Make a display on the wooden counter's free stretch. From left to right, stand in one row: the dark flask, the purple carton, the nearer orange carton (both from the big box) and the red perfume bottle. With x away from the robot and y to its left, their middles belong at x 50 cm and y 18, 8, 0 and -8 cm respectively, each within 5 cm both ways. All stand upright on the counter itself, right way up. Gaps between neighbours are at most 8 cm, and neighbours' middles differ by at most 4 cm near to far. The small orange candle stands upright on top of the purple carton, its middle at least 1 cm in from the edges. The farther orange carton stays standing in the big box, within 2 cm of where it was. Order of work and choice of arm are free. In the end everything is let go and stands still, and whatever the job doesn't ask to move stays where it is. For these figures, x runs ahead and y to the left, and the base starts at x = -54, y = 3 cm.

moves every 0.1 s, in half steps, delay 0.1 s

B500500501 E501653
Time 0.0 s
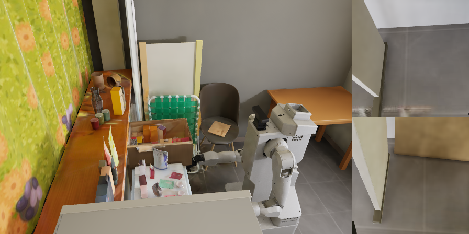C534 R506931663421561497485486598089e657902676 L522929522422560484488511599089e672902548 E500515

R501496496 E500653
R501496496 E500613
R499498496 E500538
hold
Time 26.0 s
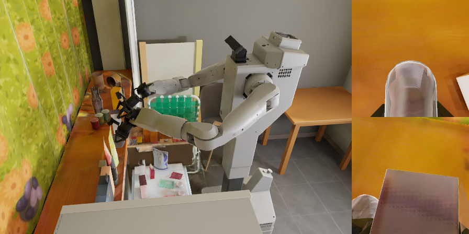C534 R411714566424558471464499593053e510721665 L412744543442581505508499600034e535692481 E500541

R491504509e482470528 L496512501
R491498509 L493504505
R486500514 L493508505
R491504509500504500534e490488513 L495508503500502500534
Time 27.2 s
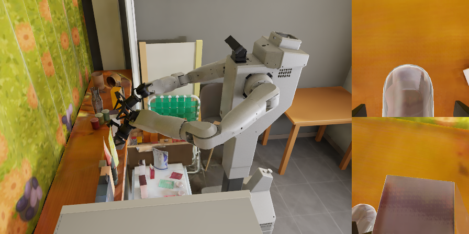C534 R410715566423557471465500594086e508716669 L412746543442581505508499600066e534692482 E500541

R498504502 L500504498
hold
hold
hold
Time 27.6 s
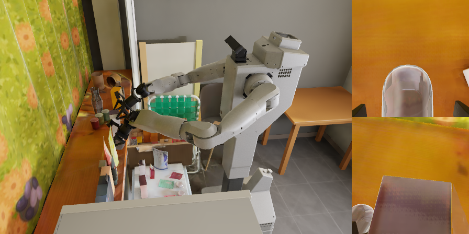C534 R410715567423557471465500594086e508716669 L412746543442581505508499600066e534692482 E500541

hold
R512500502 L512500498
R526498504 L525498495
R541496512 L541494494
R550498515e506490547 L551494485
R559502524500496500500e507484566 L555496483
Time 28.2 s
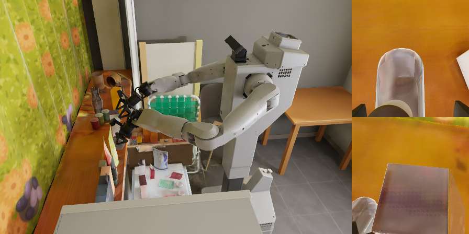C534 R417714568424558471465501594086e509716674 L418744544441581505509500600066e537691478 E500541

R559492539500496502500 L555498485
R545484537 L544498490
R539510540500498502500 L547502493
R538536546502496500500 L557504494
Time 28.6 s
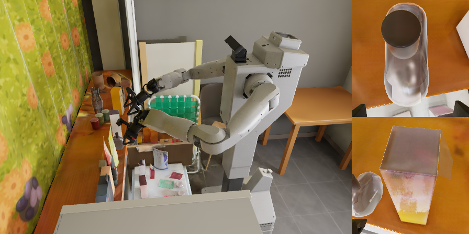C534 R426712573424557469463500593086e511714684 L426743542441581505509500600066e543691472 E500541

R543550554504496499500e526490576 L570508494
R526540542e516478561 L546510490
R518530543502500498489 L539530493502500502500
R516516543500502500489 L540550500503500508500
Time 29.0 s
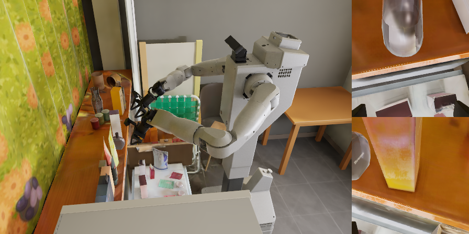C534 R433722582426560470461498592084e516713696 L436743542441580505509500600066e549692467 E500541

R528534546502500498494 L557566510503502508500
R521538539e518490543 L548562503502502502500
R518546543505502497495e520488545 L538558501501502506500
R520542545504502499495 L533556507502502514500
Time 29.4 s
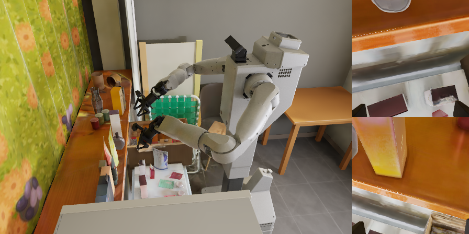C534 R437727590426561471461497592074e519712703 L444754544437577507510499599066e554697464 E500541

R521536549 L540566506502502514500
R519536539 L540566506501502504500e533550493
R520548543505504497494 L538568505501502504506e535556497
R522550543505504497494 L533564509503502510506
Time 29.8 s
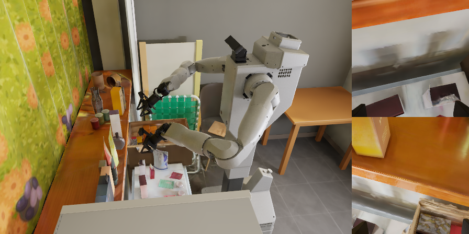C534 R440733598426562473463496593069e524712711 L449763545430571509511499599067e559703462 E500541

R528552546503504496500 L543578510503502510500
R521542537 L538564505
R518544543504504499494 L535562507501502506500e532546500
R522544543504504499494e528494534 L531560508503502510500e536554503
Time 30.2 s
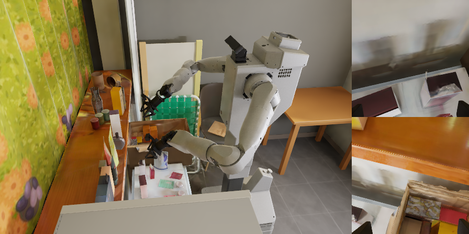C534 R444741606426564477465494594063e530712717 L455774547425566510513500599070e564711462 E500541

R528552548e533494539 L537570511504502515500
R521542537502502498500 L547580509
R516538545502506498494 L543574508502502502500
R520542545502506498494 L529556508503502510500e531546508
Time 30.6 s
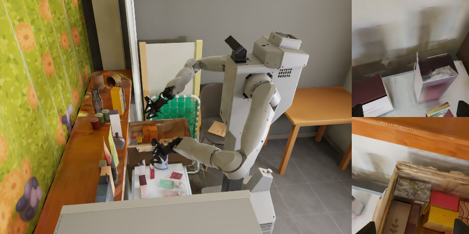C534 R448749615427565480467493594056e536712724 L462786550421560513515498599070e570720463 E500541

R528550548502504498500 L531562510502502514500e537556511
R522546542 L539568509
R522546543505504497494 L548580515502502502505
R522544543504504499494 L538570515503502508505
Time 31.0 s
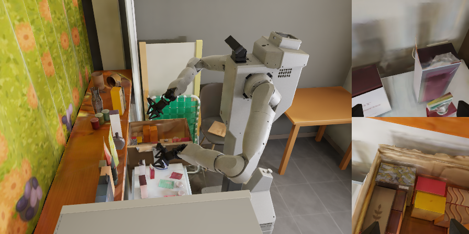C534 R452757623427566483470491595051e541711728 L466795551416553513515499599071e575726464 E500541

R526548546502504498500 L530564516504502515500e531552521
R523544538 L529556512503502506500e530546516
R522544543505504497494 L538568515503502508500
R522544543504506499494 L536572517502504514500
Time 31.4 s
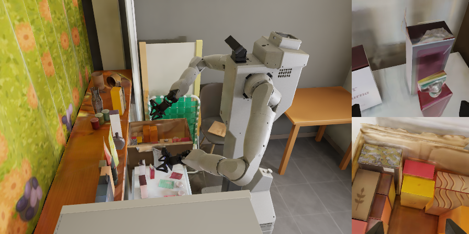C534 R455764631428568486472489595045e546711732 L470804553412545515517499599074e579733467 E500541

R526548548502506498500 L534578519502504516500
R525544536 L530562516503504508500e527544526
R524544542503506496493 L508554517503502506505e516544532
R522546545504510499493 L486552516503500508505
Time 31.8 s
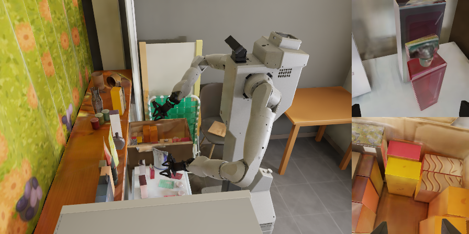C534 R459772639428569490475488596039e551710736 L475816555409536518519500598075e582741472 E500541

R527554552504512499500 L473560520501502508500
R521542535502508498500 L483538522501502506500
R521544539505508497492 L496516514
R516546545505510497492 L505506509
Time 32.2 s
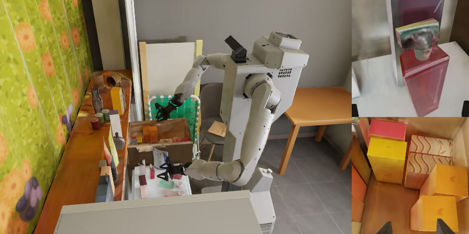C534 R464780647429570496481486597030e555710738 L470823559407531519520500598078e581747479 E500541

R518550547505512497500 L504506499
R517542541504510499500e521512507 L504504499
R507542525502506498500e514518500 L504504499
R498540516500504498500 L502504498
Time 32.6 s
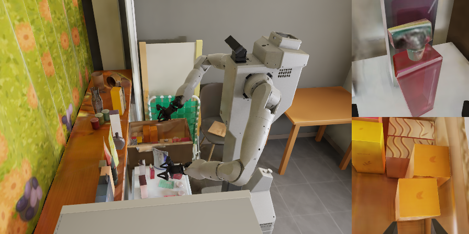C534 R466787654430571502487484598025e557711739 L470823559407531519520500598078e581747480 E500541

R490534515500504498500 L502504498
R489524505 L502504498
R494520501500502500500 L500504498
R496520501
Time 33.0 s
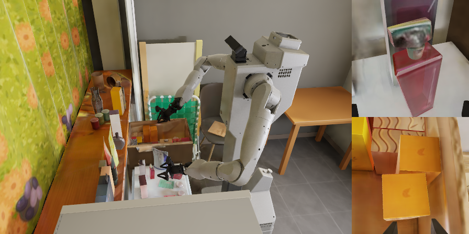C534 R464792658431572505490483598025e558713739 L470823559407531519520499598078e581747480 E500541

R498520502
R495518503500502500500
R495518503
R498516500
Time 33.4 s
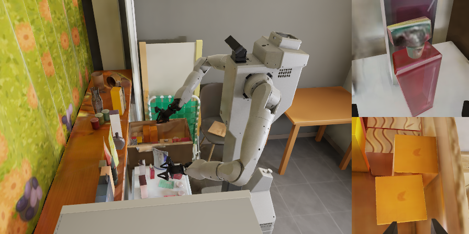C534 R463794659431572507491482598025e558714738 L470823559407531519520499598078e581747480 E500541

R503510496
R503508496
R503506496
R503506496
R503506494
R503506496
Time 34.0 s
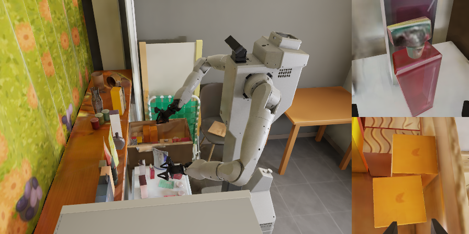C534 R462795659431572507492482598025e557715738 L470823559407531519520499598078e581747480 E500541

R502504498
hold
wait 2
R488518500500502500494
R476534499500502500494
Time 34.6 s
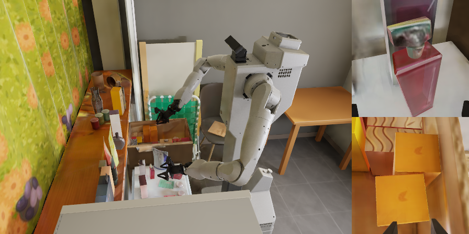C534 R462796659431572507492483598023e557716737 L470823559407531519520499598078e581747480 E500541

R470544496
R473544490
R481536493
R488528498
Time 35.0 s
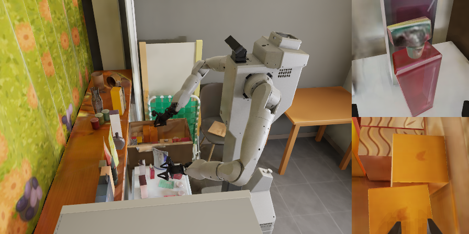C534 R457803659431572507492483598019e555719734 L470823559407531519520499598078e581747480 E500541

R500518498
R508512499
R510510497
R513510492
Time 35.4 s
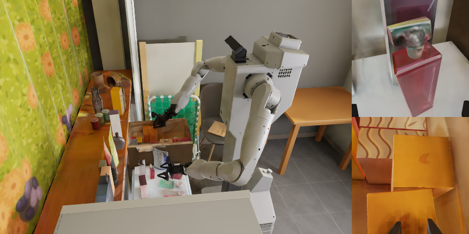C534 R456805659430571507492483598019e554720733 L470823559407531519520499598078e581747480 E500541

R514508488498500498513
R515508482496500497513
R515510478489500494522e512512500
R515512478483500492516e516512504
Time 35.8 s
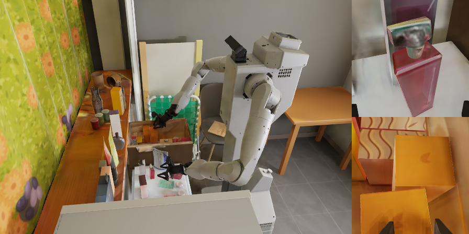C534 R456804658429570507494484599033e554721733 L470823559407531519520499598078e581747480 E500541

R521522481473498490510
R516518486469498492500
R512516498469500490500
R504510515471502490500
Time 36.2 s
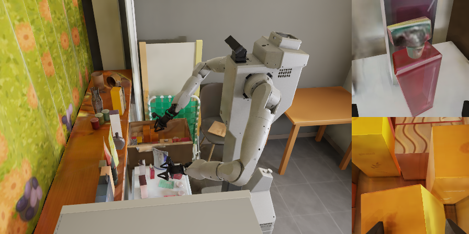C534 R459806650433573489490506599046e557721734 L470823559407531519520499598078e581747480 E500541

R500502518473502492500
R498494516477502495500
R499490510488502496500
R496486501
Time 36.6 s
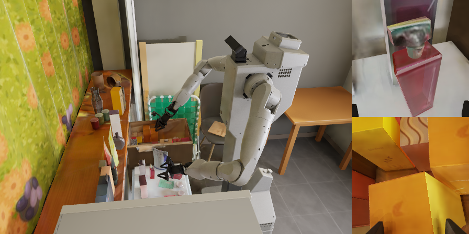C534 R460806653437574477492524597046e560719737 L470823559407531519520499598078e581747480 E500541

R497490494504502501518
R498496484508500503518
R499498480508498503511
R497498475508498503516
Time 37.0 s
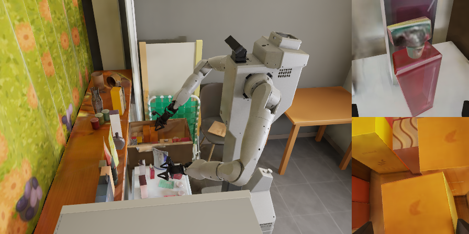C534 R459805653436574480493520598063e560719737 L470823559407531519520499598078e581747480 E500541

R499500480512500502515
R498500484510500501509
R498496484
R499498492
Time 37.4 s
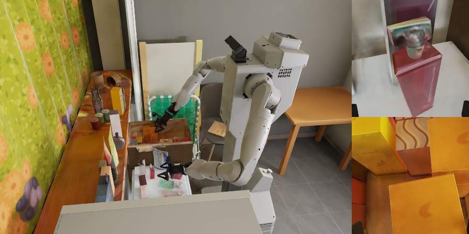C534 R459806650435574486494514599077e558721735 L470823559407531519520499598078e581747480 E500541

hold
hold
hold
R496506497510500503500 L493504505500504500500
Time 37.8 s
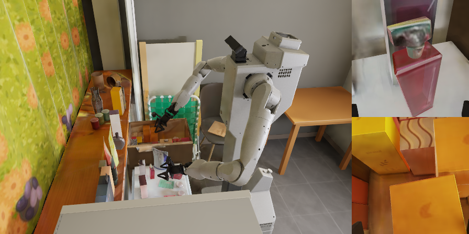C534 R459805650435574485493514599077e557722734 L470823559407531519520499598078e581747480 E500541

R495514495520498505500 L486508510500510500500
R495524491524498503500 L472510512500508500500
R496526485522498503500 L458510510
R497526494520500505495 L451508519
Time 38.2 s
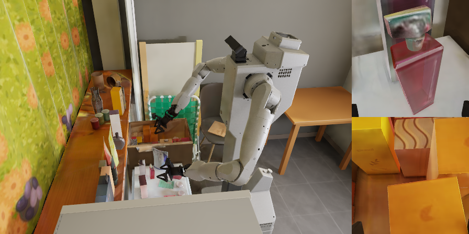C534 R458808649433574496491498600077e555724731 L468827559408532522524500597078e579747481 E500541

R496526499518500504495 L450504523
R495522503514500502490 L457506518502500500490
R495520505512500502493 L460506513500498500490e488518531
R495512503508500501494 L468504512500500500485e492516525
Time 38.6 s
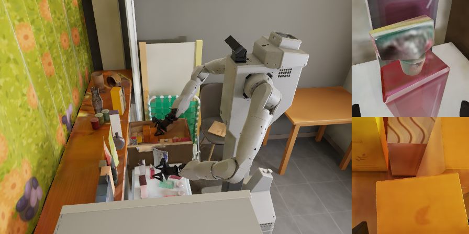C534 R458812650431572503491488599066e553727728 L460828561408532522523500597068e575749486 E500541

R497510504 L476504513502500500492
R500506502502500500460 L494508511500502500460
R498504502502500500460 L497506506500500500460
R500502502500500500460 L500504502500500500460
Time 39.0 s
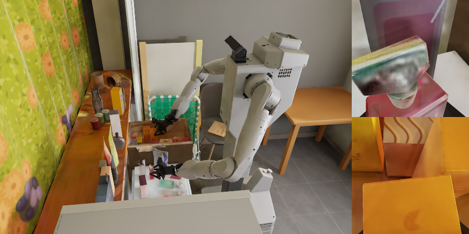C534 R458813650431572504491486599054e553728727 L456828562408531523523499597046e574751489 E500541

R500502500500500500460 L500504502500500500460
R500504502500502500460e506510499 L500504502500500500460
L500504502500500500460
R506482499494500499490 L499482504
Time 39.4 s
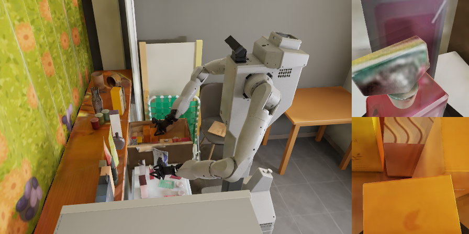C534 R457813650431572505492486599054e554727728 L456828562407531522523499597044e574750489 E500541

R510456497488500498490 L502462502
R514418500480500497490 L499426504
R507388505476500499490 L493398495
R501370504486494502490 L482376487
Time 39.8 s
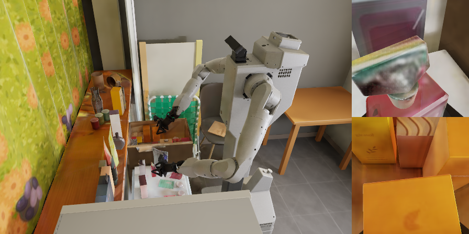C534 R462806648435576497490496599054e556724731 L460823565409534523524499597044e575749486 E500541

R500366498495486503490 L480368487e511468453
R504368486497482504490e517454535 L485370490e514472458
R502366482497480504490e518458531 L495378495
R506372483497480504490 L502388498
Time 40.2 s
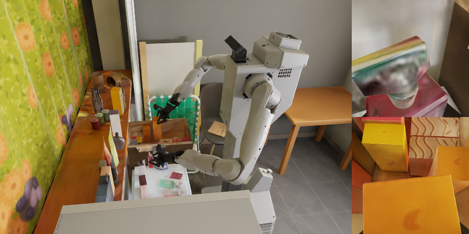C534 R463778647435574486480500598054e559711740 L457797563408532523524500597044e576741476 E500541

R516382484500480502490 L497382495
R503420496499490504490 L487410494
R488454500499498506490 L485450492501498506490e503496494
R490488503 L495490495e506508501
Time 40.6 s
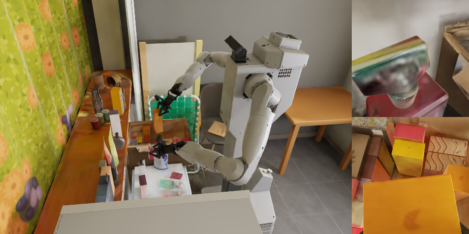C534 R465763645436575481471500596054e561705744 L456781563408531523524499597044e577737472 E500541

R496496497 L504504501
R497494495
R494490497 L497492504
R496492497 L492486501
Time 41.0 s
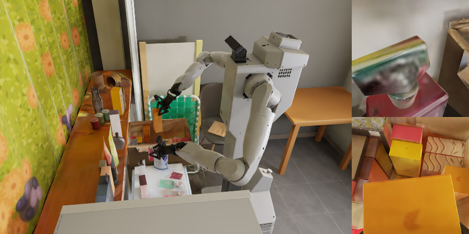C534 R466764645437575481471500596054e561705744 L458784562408533522523499597044e577737472 E500541

R498496498 L494488501
L496494501
hold
hold
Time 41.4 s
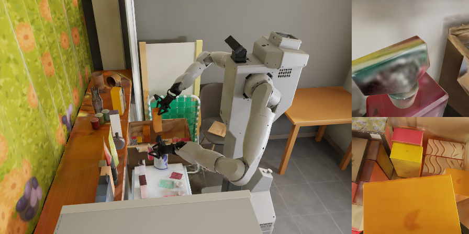C534 R465763645437575481471500596054e561705744 L457782562408532522523499597044e577737472 E500541

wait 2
L492484511
L487464524
L478444539
L473434547502500500490
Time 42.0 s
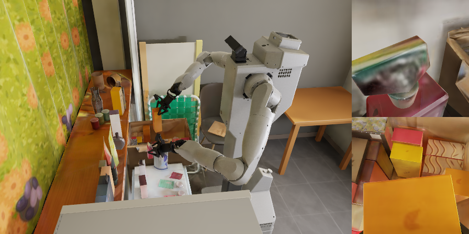C534 R465763645437575481471500596054e561705744 L455779565408533522523500597044e575737473 E500541

L475436547502498500490
L486460530e485514522
L487464533e487516524
L485462534500498498490
